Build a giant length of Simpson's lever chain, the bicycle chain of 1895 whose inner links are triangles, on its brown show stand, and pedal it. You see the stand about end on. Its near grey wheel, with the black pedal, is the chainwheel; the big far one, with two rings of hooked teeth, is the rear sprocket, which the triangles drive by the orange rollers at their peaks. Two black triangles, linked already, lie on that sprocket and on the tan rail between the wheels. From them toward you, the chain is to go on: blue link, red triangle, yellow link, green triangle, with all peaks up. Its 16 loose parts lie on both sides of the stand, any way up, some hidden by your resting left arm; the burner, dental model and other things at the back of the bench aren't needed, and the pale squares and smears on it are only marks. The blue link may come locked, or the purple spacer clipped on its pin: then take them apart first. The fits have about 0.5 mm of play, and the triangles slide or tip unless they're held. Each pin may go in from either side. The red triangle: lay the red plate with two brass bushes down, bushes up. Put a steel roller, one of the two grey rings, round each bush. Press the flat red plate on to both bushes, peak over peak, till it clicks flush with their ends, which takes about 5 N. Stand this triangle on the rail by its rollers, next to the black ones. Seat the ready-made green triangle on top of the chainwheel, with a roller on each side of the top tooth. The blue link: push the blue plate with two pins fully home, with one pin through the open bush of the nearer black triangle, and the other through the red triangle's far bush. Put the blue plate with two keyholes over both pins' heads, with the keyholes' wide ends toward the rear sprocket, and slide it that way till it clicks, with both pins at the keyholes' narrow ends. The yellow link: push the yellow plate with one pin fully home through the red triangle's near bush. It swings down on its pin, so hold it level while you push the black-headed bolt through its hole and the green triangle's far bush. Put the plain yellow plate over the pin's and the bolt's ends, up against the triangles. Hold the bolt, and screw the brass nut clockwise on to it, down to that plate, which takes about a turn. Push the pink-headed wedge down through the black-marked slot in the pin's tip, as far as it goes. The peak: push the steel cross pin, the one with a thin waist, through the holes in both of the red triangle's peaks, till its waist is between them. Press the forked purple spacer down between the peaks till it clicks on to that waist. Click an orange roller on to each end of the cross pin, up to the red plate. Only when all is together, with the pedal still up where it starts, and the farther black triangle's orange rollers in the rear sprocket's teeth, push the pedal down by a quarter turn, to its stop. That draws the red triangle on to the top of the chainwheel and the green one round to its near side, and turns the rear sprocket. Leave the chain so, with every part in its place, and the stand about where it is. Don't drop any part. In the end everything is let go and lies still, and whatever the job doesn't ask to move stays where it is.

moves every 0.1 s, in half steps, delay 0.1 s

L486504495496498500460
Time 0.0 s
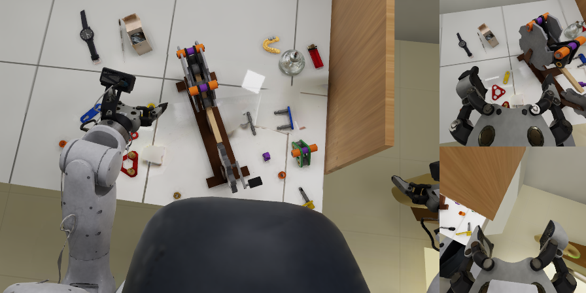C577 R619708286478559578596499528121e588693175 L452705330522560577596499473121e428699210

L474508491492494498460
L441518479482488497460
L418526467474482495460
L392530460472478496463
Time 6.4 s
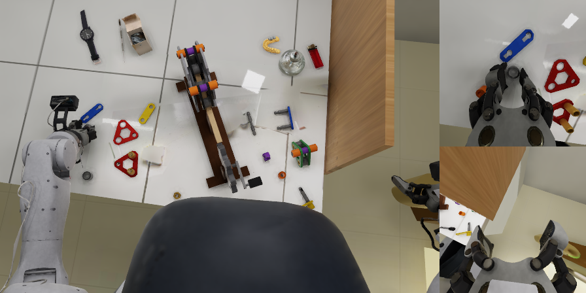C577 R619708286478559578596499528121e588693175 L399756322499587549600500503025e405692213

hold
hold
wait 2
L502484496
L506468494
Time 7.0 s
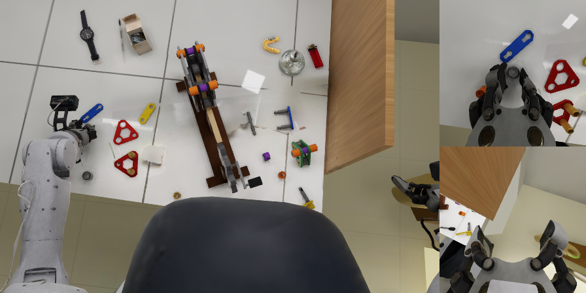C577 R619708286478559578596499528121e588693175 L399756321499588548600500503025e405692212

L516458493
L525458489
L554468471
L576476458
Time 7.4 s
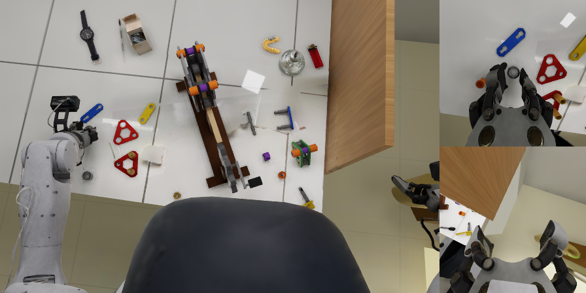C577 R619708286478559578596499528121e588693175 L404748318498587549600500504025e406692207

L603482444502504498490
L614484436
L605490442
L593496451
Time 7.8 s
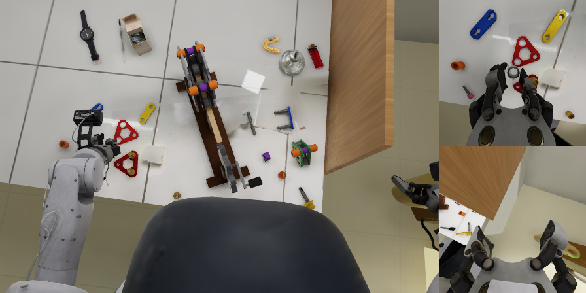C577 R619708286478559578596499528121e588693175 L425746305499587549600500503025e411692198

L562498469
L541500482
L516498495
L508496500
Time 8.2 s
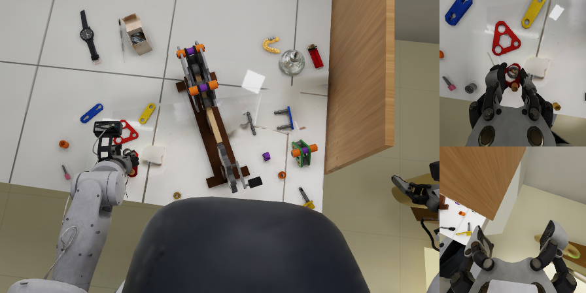C577 R619708286478559578596499528121e588693175 L434747300499587549600500502025e415692193

L502494504
L502494504
L500496504
hold
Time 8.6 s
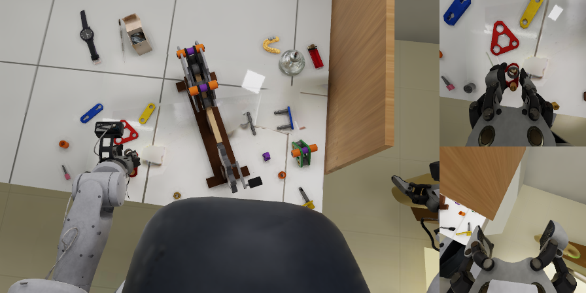C577 R619708286478559578596499528121e588693175 L434746301499587549600500502025e415692193

hold
L500504502
L500510500
L500512498
L500512498
L500512498
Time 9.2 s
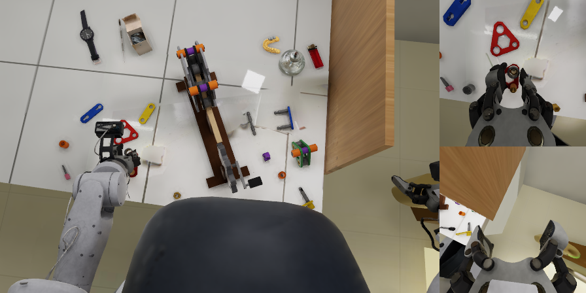C577 R619708286478559578596499528121e588693175 L434748301499587550600500503025e415693193

L500512498
L502510498
L502508498
L500506498
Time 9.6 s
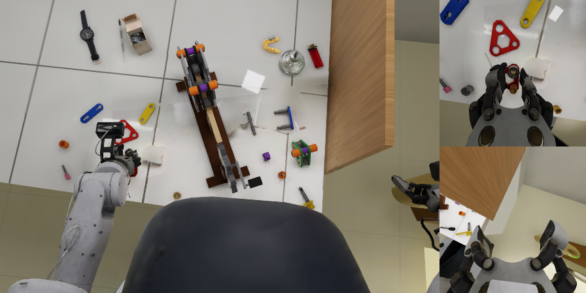C577 R619708286478559578596499528121e588693175 L434749301499587550600500503025e416693193

hold
hold
L500510500502500500490
L500514500
L500518496
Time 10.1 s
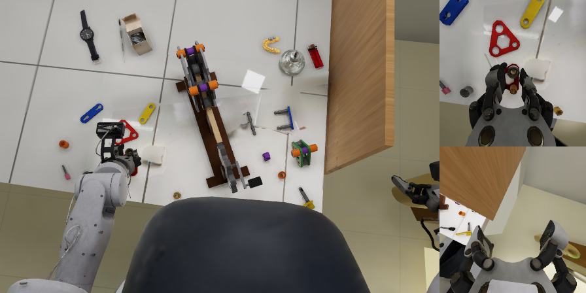C577 R619708286478559578596499528121e588693175 L434750301499586551600499503025e416693193

L500516496
L500516498
L500516498
L500512498
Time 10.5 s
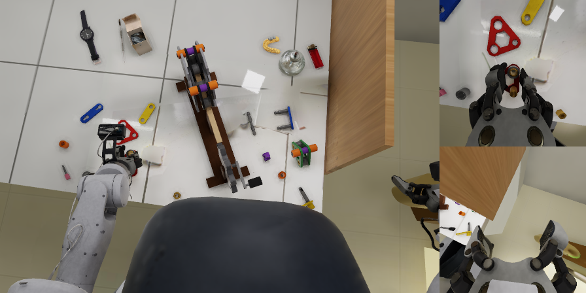C577 R619708286478559578596499528121e588693175 L434753301499586551600500503025e416693193

L500506500
hold
hold
hold
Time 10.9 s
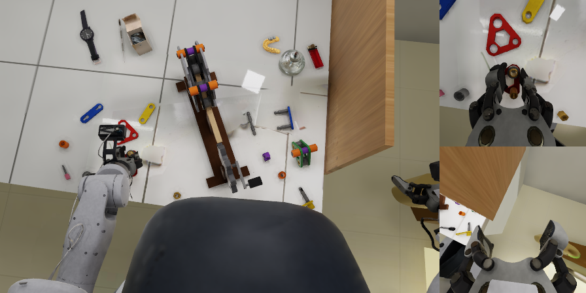C577 R619708286478559578596499528121e588693175 L433754301499586550600500503025e417693193

L502502500502500498514
L502502500502500498512
L498502496498500500510
hold
hold
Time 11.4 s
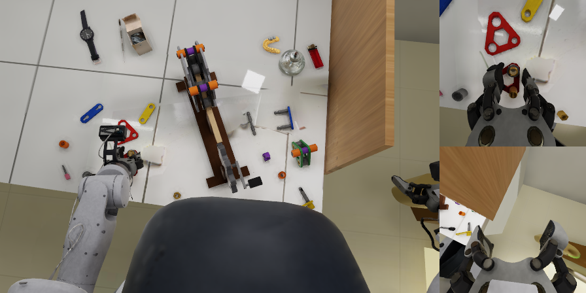C577 R619708286478559578596499528121e588693175 L434754301500586550600499503035e417693192

hold
hold
L500488494
L501478486
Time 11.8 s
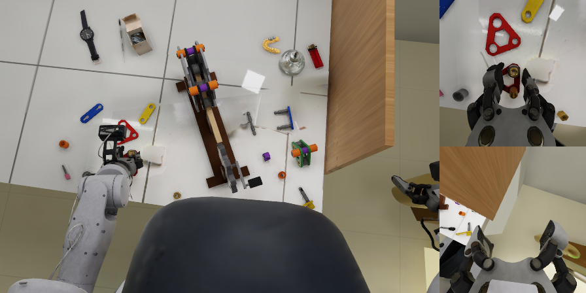C577 R619708286478559578596499528121e588693175 L434753301500586551600499502035e416692192

L499470480
L499466478
L499470482
L499476486
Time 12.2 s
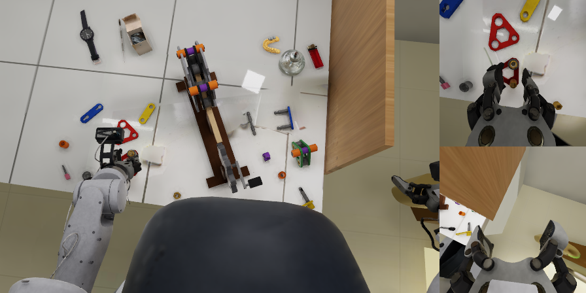C577 R619708286478559578596499528121e588693175 L434747297500586551600499502035e415691189

L499488490
L498496496
hold
hold
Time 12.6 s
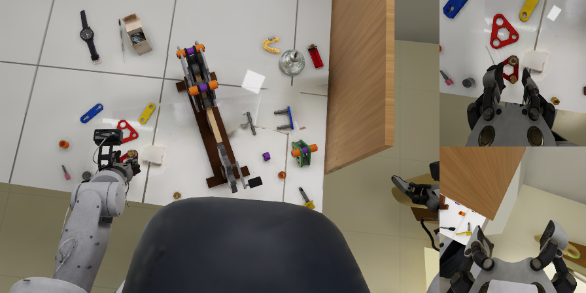C577 R619708286478559578596499528121e588693175 L434746296500586551600499502035e414690187

hold
L486500493500500500505
L473502486500500500505
L440504471
L414504457
L393506448498498504500
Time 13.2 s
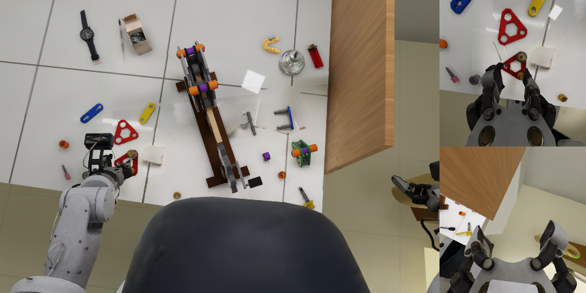C577 R619708286478559578596499528121e588693175 L424746291501586551600498502040e412685182

L391508446
L406506455
L420508459
L447504473
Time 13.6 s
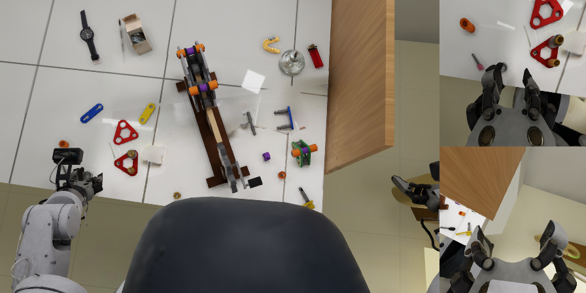C577 R619708286478559578596499528121e588693175 L406747283500586551600499502040e407678174

L465504482
L486502493
L496502498
hold
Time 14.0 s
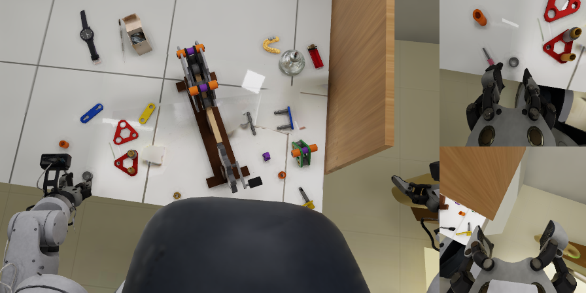C577 R619708286478559578596499528121e588693175 L401747280499586550600500503040e407676172

hold
L500512506
L501522512498500500500
L501526514
L501522514
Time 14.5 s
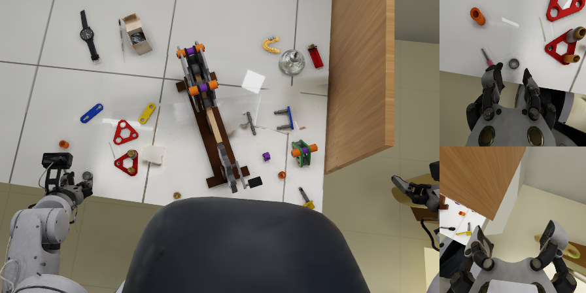C577 R619708286478559578596499528121e588693175 L401750282499587549600500503040e406677174

L501518510
L501514510
L501514510
L500514508
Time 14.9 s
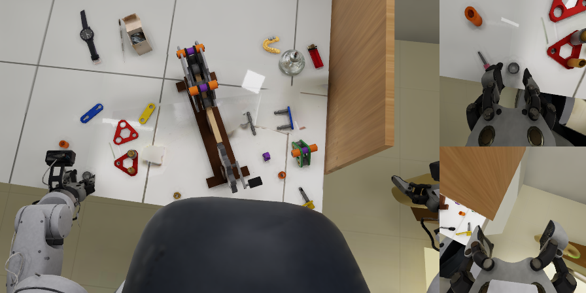C577 R619708286478559578596499528121e588693175 L401754284499587549600500503040e406679176

L502510506
L502508506
L502510508
L500508504
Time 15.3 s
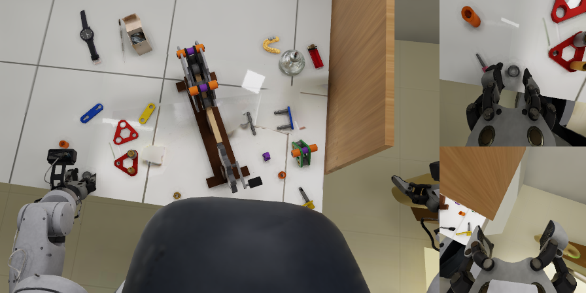C577 R619708286478559578596499528121e588693175 L401756285499587549600500503040e406680177

hold
L502500500500500500460
L502500500500500500460
L502500500500500500473
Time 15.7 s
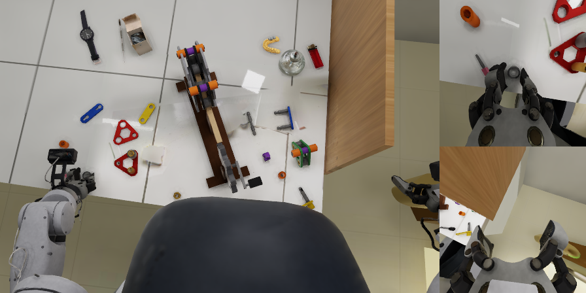C577 R619708286478559578596499528121e588693175 L401756285498587549600500503025e406680178

L502500500500500500475
L502500500500500500475
L500500500500500500475
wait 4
L506482500
L510462503
L528456508
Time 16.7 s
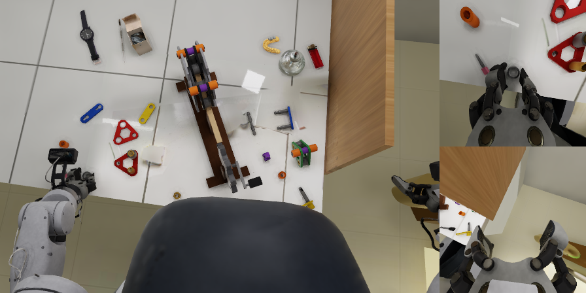C577 R619708286478559578596499528121e588693175 L402753285499587549600500503025e407681178

L542462508
L581472513
L611478518
L625486517
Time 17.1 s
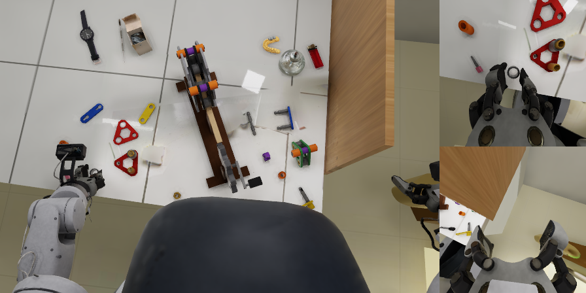C577 R619708286478559578596499528121e588693175 L416747287497587549600501504025e409682178

L617492513502500496490
L584498507
L556498503
L522498501
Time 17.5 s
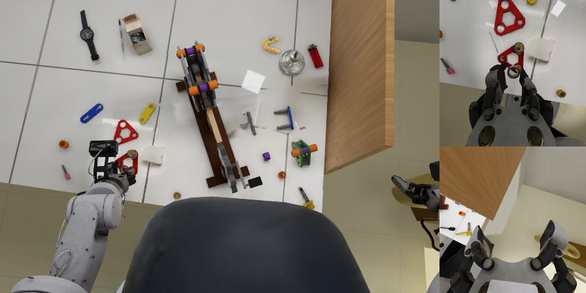C577 R619708286478559578596499528121e588693175 L433746289498587549600500504025e414686181

L510498501
hold
hold
L500504504
L500510506
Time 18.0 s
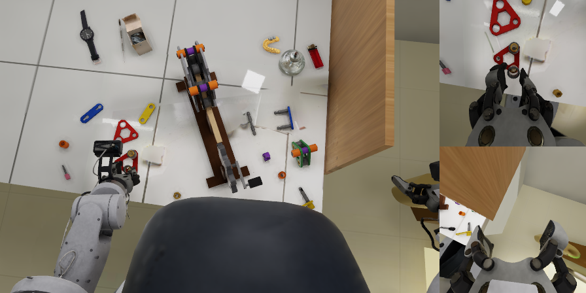C577 R619708286478559578596499528121e588693175 L434746289498587550600500504025e415687181

L500510504
L500508502
L500508500
L500510500
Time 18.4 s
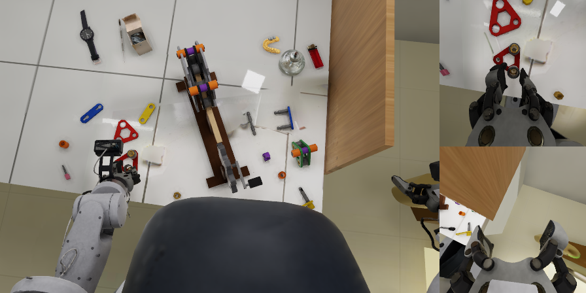C577 R619708286478559578596499528121e588693175 L434748289498587550600500504025e415687182

L502510500
L502508500
hold
hold
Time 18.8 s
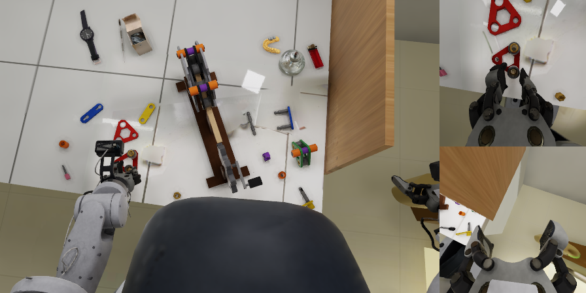C577 R619708286478559578596499528121e588693175 L434749289498587549600500504025e415688182

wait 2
L500508500
L500514500
L500516498502500498490
L500514500
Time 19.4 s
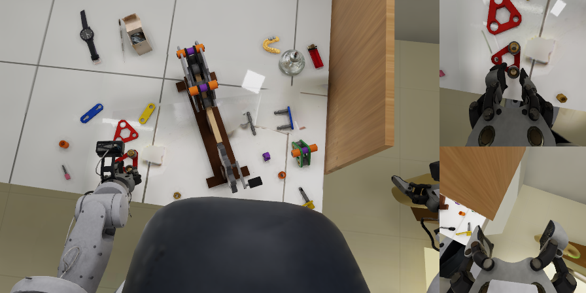C577 R619708286478559578596499528121e588693175 L434751290499586551600499504025e416688182

L498516496
L498516498
L498512498
L500506500
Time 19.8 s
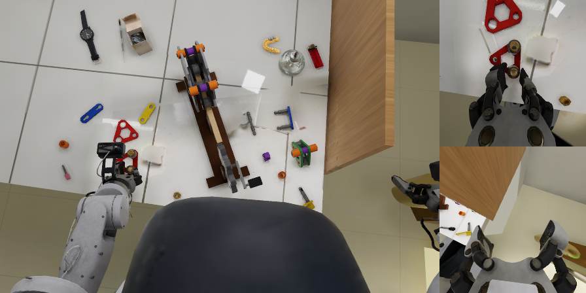C577 R619708286478559578596499528121e588693175 L434754289499586551600499504025e416688181

hold
hold
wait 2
L500500498500500498514
L500500498500500498512
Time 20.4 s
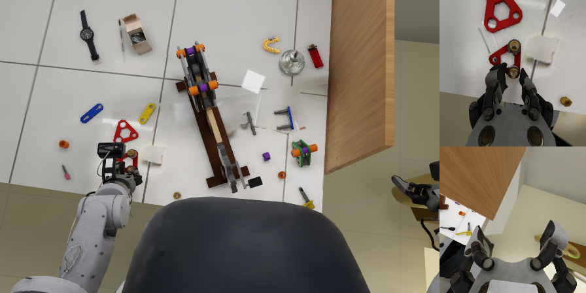C577 R619708286478559578596499528121e588693175 L434754289500586551600498504026e416688181

L498500500500500500510
hold
hold
hold
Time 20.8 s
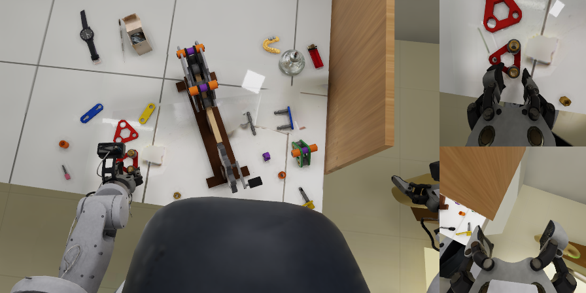C577 R619708286478559578596499528121e588693175 L434754289500586551600498504036e416687181

hold
L498490494
L499478486
L499468480
L499464478
L499470482
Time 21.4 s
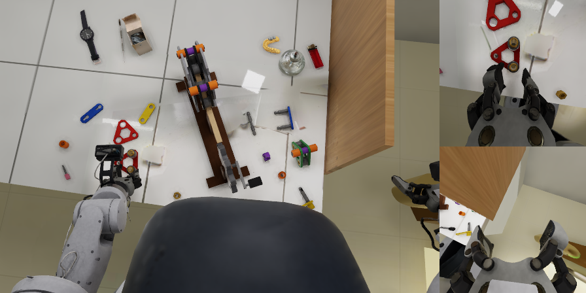C577 R619708286478559578596499528121e588693175 L434749286500586551600498504036e416685178

L499476486
L498488492
L498496498
hold
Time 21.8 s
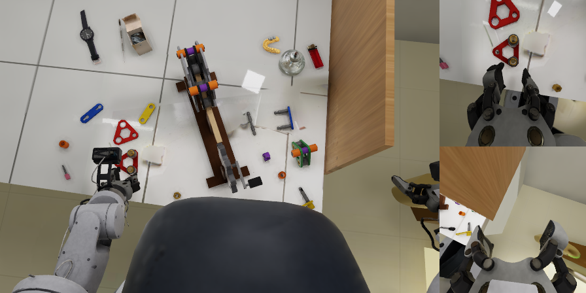C577 R619708286478559578596499528121e589692174 L434746284500586551600498504036e415684176

hold
Re517482483
Re534464466
R500506496e544452458
R500504496e546448461
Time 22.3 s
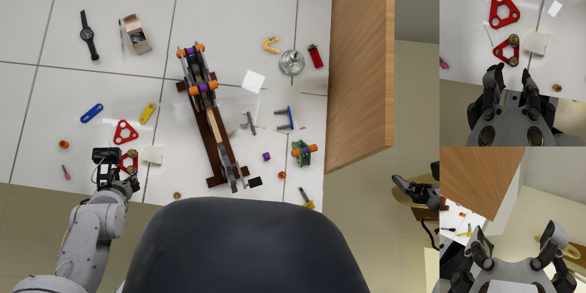C577 R619708286478558578596499528121e593688171 L434746284500586551600498504036e415684176

Re548442463
Re552434463
R496502502e554426465
R496502502e556422469
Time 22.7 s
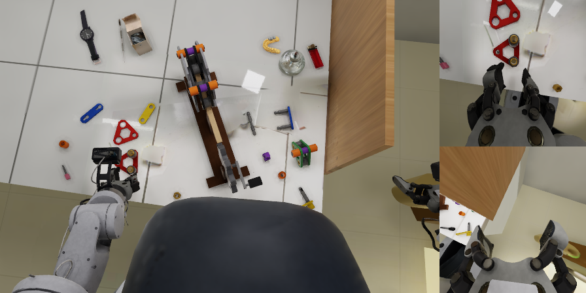C577 R619708286478559578596499527121e600679165 L434746284500586551600498504036e415684176

R496502502e555418475
Re553416481
Re553412487
Re550410493
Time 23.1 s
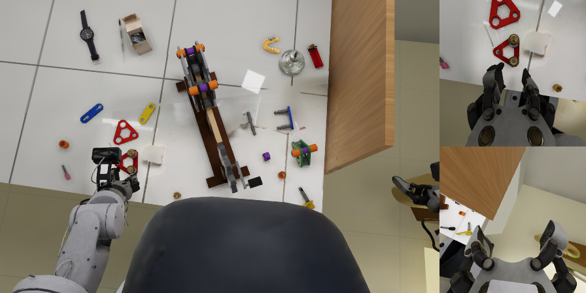C577 R619708286478559578596499527121e607668162 L434746284500586551600498504036e415684176

R498502502
R496502504
R498498506
R498498504
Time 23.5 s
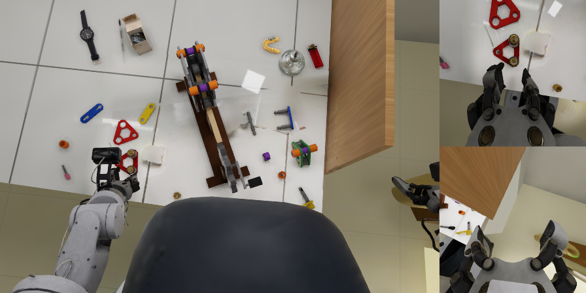C577 R619708286478559578596499528121e611661161 L434746284500586551600498504036e415684176

hold
hold
hold
hold
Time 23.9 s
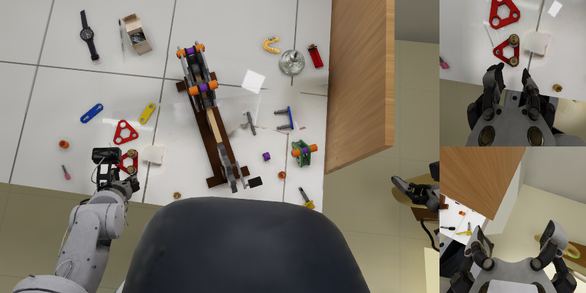C577 R619708286478559578596499528121e612659161 L434746284500586551600498504036e415684176

hold
hold
hold
R484498495502498502460
R466496490504496504460
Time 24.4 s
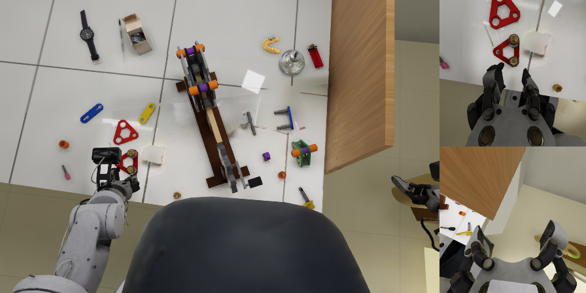C577 R618708286477558578596499528109e611659160 L434746284500586551600498504036e415684176

R427494476505490510460
R396492466507486516461
R376490459507484518473
R370490457507484518487
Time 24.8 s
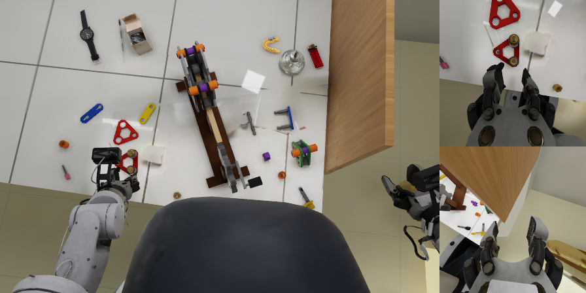C577 R599706280465551578593506537052e606660154 L434746284500586551600498504036e415684176

R366490455509482521500
R366490455509482521500
R366488460509484521500
R364486464511482521500
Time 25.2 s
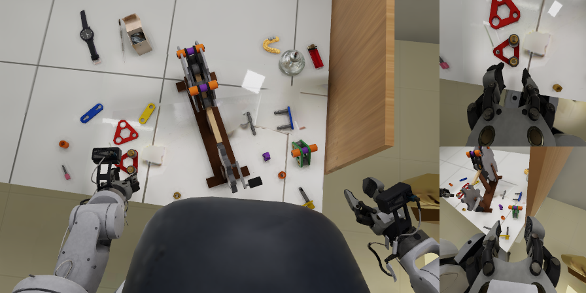C577 R572703272449540576586515549051e597661148 L434746284500586551600498504036e415684176

R367484479515482519500
R372484491517482517500
R381478515521482513500
R388478532524480509500
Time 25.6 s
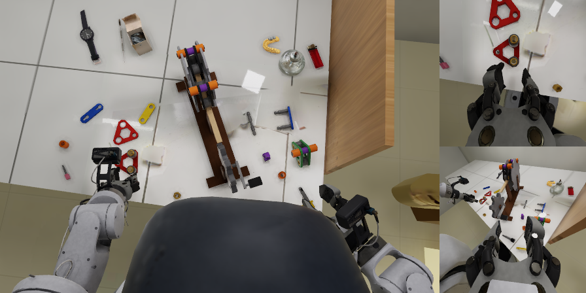C577 R547700270436525573577518562051e593667149 L434746284500586551600498504036e415684176

R397474558530480506500
R404474577534482504500
R413472593538482502500
R418472602540484500500
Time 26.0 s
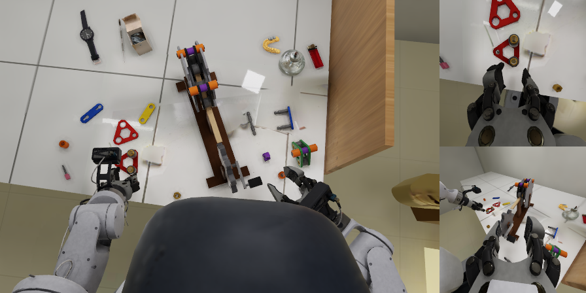C577 R528696283426508567568504574051e592683164 L434746284500586551600498504036e415684176

R435476591534486500500
R446478575526488499500
R465486552518494499500
R476488533512496501500
